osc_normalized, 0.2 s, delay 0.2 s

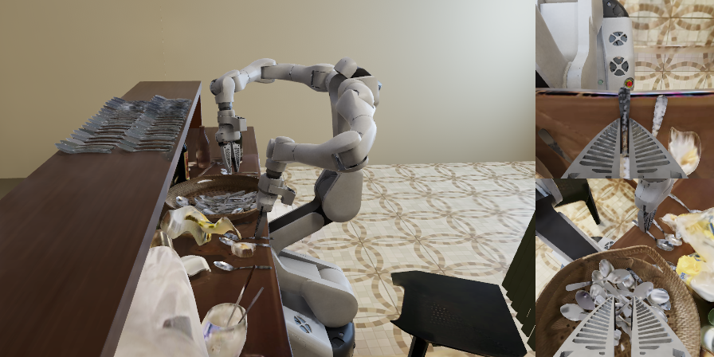R 443 -33 193, -8 26 -96, 76 64 11, 27. L 365 219 17, 24 0 -97, 3 100 0, 10. Camera 488 1785 814, -10 -93 -34, -99 10 0

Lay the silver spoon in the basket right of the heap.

[0.000, 0.000, 0.000, 0.000, 0.000, 0.000, 0.53, -0.014, -0.003, 0.035, 0.000, 0.001, -0.005, 0.92]
